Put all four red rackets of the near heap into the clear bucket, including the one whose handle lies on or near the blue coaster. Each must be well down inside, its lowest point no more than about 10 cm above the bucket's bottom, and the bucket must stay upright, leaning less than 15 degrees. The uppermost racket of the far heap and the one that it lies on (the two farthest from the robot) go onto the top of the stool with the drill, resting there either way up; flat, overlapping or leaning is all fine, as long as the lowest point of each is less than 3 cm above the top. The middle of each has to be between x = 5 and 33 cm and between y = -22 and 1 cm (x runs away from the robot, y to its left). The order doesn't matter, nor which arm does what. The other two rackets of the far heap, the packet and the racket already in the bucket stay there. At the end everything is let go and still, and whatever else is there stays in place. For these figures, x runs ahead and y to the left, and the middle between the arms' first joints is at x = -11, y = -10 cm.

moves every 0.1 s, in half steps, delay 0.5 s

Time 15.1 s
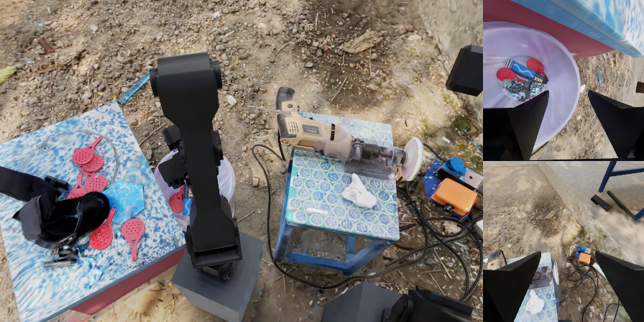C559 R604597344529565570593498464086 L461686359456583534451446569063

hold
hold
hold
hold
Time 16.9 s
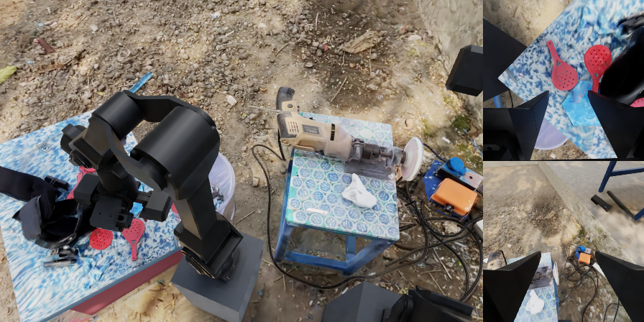C559 R604597344529565570593498464086 L443673313496599487401498514063

hold
hold
hold
L498516500506500501500
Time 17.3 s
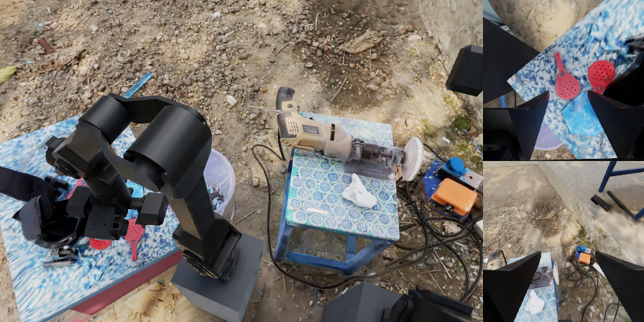C559 R604597344529565570593498464086 L443672311499599486401501510063

L498540498518502500500
L500546498520502501500
L502526498512502502500
L492506503505500507500
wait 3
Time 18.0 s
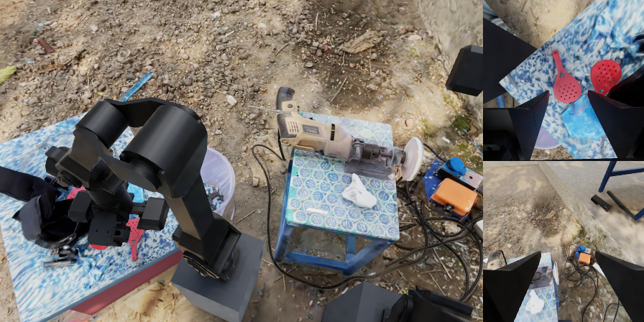C559 R604597344529565570593498464086 L442678311498600496401499511062

hold
L500500502500500500479
L500500500500500500479
L500500500500502500491
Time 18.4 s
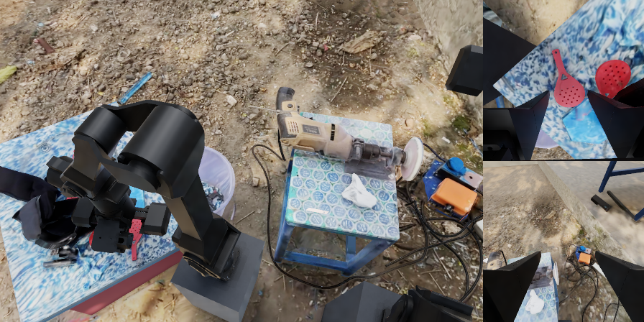C559 R604597344529565570593498464086 L443679311499600497401499510062

hold
hold
hold
L500488500500500500506
L500476500
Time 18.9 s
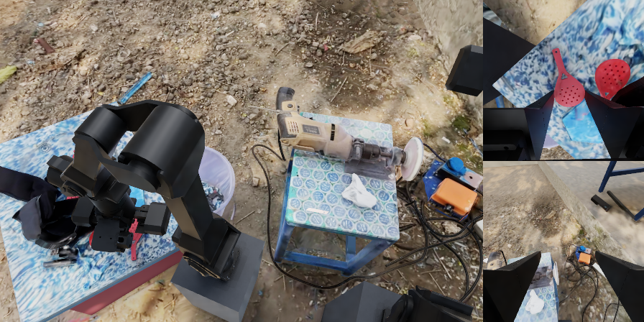C559 R604597344529565570593498464086 L443679311498600497401499511046

L500450500
L498434500
L514422530501514504500
L534418559501530508500
L543422581503538510500
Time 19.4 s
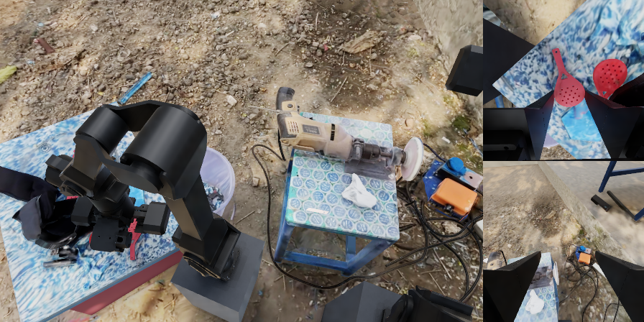C559 R604597344529565570593498464086 L443677311498600497401498511046

L547432585502536512500
L548438589504536513500
L550438590505536511500
L551438588505536509500
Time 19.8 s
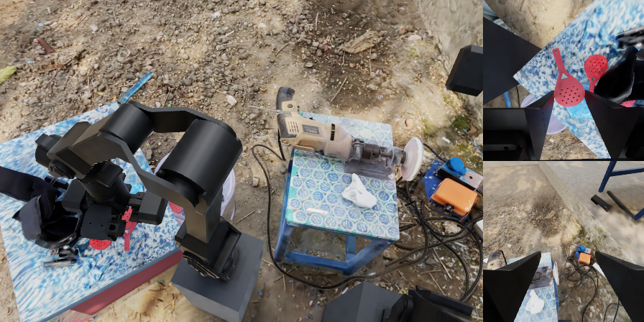C559 R604597344529565570593498464086 L446662317495600498402496521046

L549438587505536511500
L529464552503522506500
L510490515502506502500
hold
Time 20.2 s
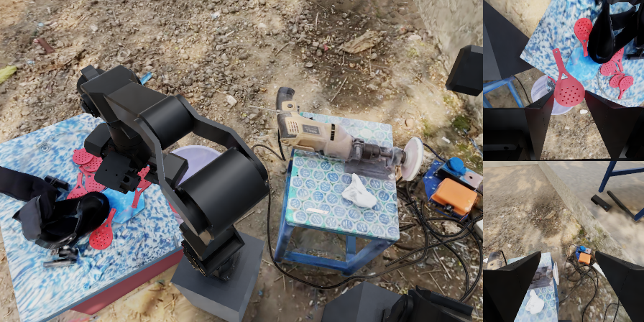C559 R604597344529565570593498464086 L455649334487599502412487545046

hold
hold
hold
hold
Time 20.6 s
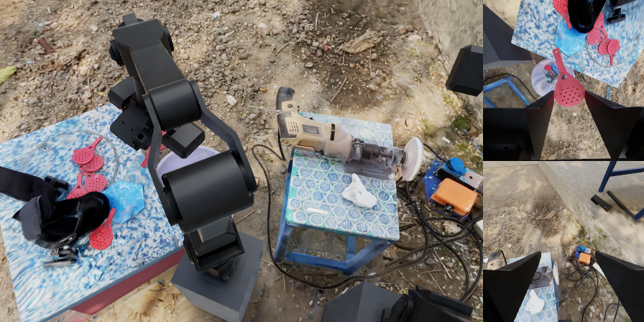C559 R604597344529565570593498464086 L460641345483598507420482558046

L499504504
L499514510500504500500
L497530522500508500500
L498546530502510502500
L499558538504512503500
L503570541504514503500
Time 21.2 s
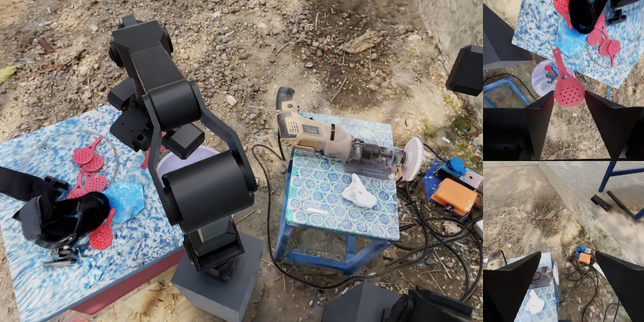C559 R604597344529565570593498464086 L460642346483598507420482558046

L504578541503516505500
L509584538503518505500
L513586534503518505500
L517586526503518505500
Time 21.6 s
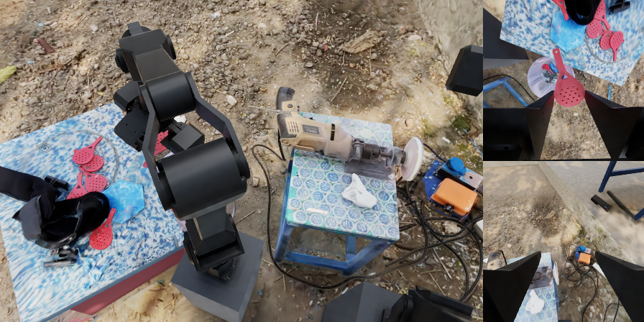C559 R604597344529565570593498464086 L460650351482598509424481562046

L520582519503518505500
L520578513503518505500
L519570507503518505500
L520562501504516503500
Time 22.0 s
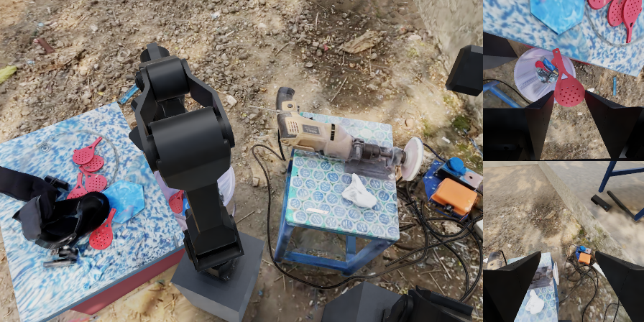C559 R604597344529565570593498464086 L462667358481597514433477570046

L518552498504514503500
L517542496502510502500
L513530496502508502500
L506518497
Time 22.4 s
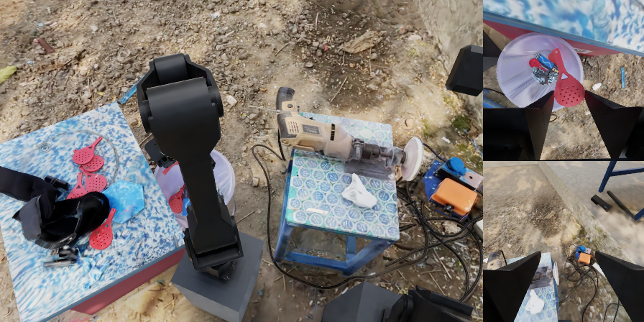C559 R604597344529565570593498464086 L466682361481596519443473577046

L503508496
hold
hold
hold
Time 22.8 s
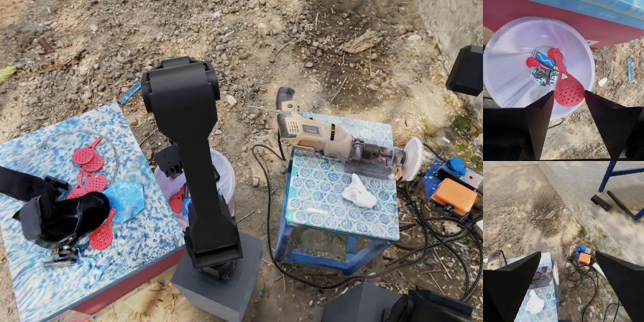C559 R604597344529565570593498464086 L469691360481596522449471581046

hold
L497512504504500503500
L495522505507500505500
L493528507509500507500
L493528507509500507500
L495528509509500505500
L495528507507502505500
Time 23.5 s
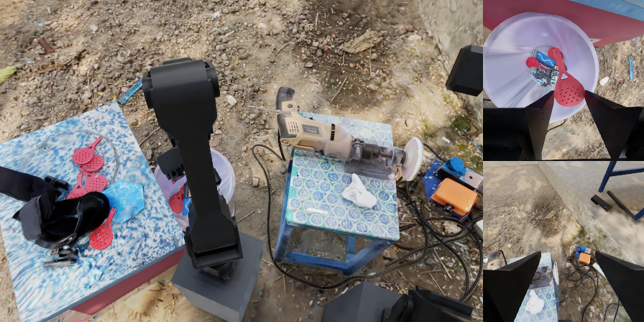C559 R604597344529565570593498464086 L469692360480595523450470581046

L493528507509502505500
L495524505507500505500
L495522505507500505500
L495526507507500507500
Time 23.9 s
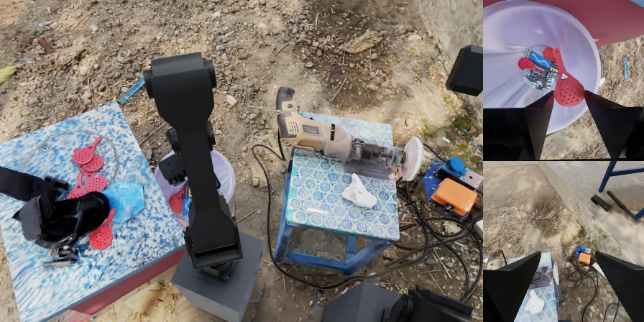C559 R604597344529565570593497464086 L467698362476592530451462579046

L493528507509500507500
L493528507509500507500
L493528507509500505500
L493528507509500505500
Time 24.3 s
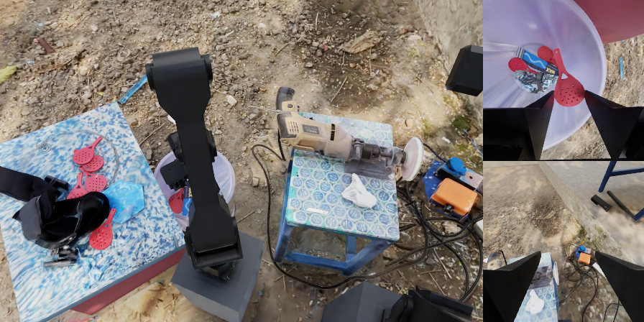C559 R604597344529565570593497464086 L466703363473590534453456577046

L493528509509500505500
L495520507507500505500
L495520505507500505500
L495524505507500505500
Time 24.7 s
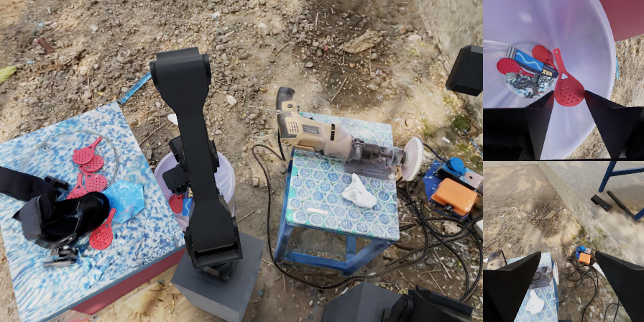C559 R604597344529565570593497464086 L465709364469586540455450574046

L493528507507500505500
L493528509509500507500
L495528507509500507500
L493526507507500505500
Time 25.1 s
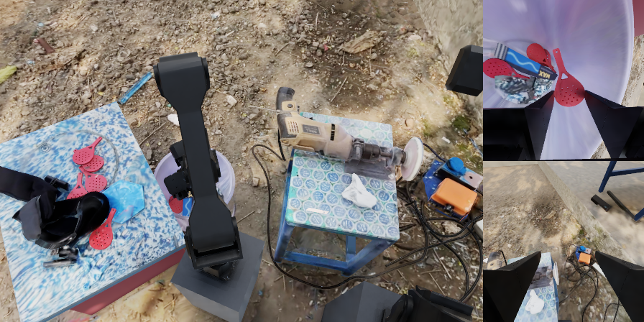C559 R604597344529565570593497464086 L464714365466583545457444571046

L493528507507500505500
L495520505505500505500
L497520506
L498526502
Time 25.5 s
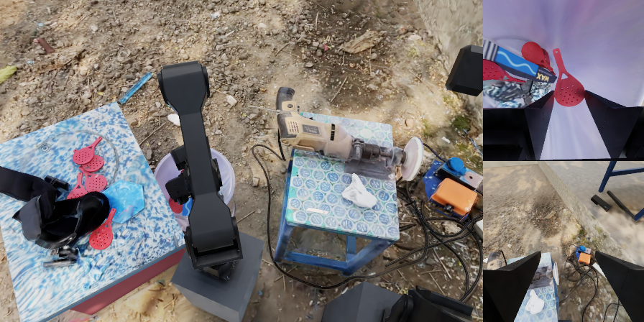C559 R604597344529565570593497464086 L462719367462578550460438567046

L498532500
L500530502
L500530500
L500530500
